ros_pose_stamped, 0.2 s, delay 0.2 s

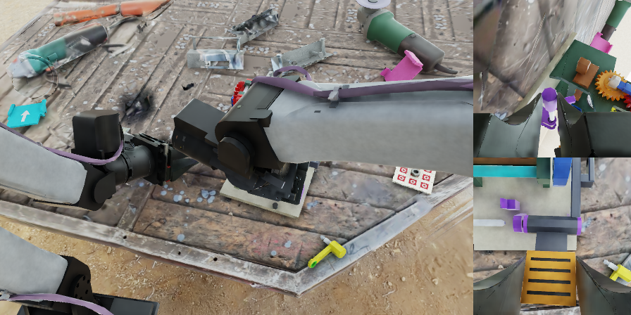R 231 15 95, 62 -19 -76, -23 -97 5, 48. L 308 189 50, 73 -45 -52, 52 -13 85, 15. Camera -82 1 558, 61 15 -78, 15 -99 -8
right_pose: {position: {x: 0.2308, y: 0.0145, z: 0.0947}, orientation: {x: 0.932, y: -0.103, z: 0.341, w: 0.063}}
right_gripper: {position: 0.0481}
left_pose: {position: {x: 0.3076, y: 0.1891, z: 0.0502}, orientation: {x: 0.723, y: 0.485, z: 0.206, w: 0.447}}
left_gripper: {position: 0.0152}

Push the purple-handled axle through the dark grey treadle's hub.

right_pose: {position: {x: 0.2310, y: 0.0143, z: 0.0949}, orientation: {x: 0.932, y: -0.103, z: 0.341, w: 0.063}}
right_gripper: {position: 0.0048}
left_pose: {position: {x: 0.3070, y: 0.1838, z: 0.0491}, orientation: {x: 0.718, y: 0.487, z: 0.214, w: 0.448}}
left_gripper: {position: 0.0000}
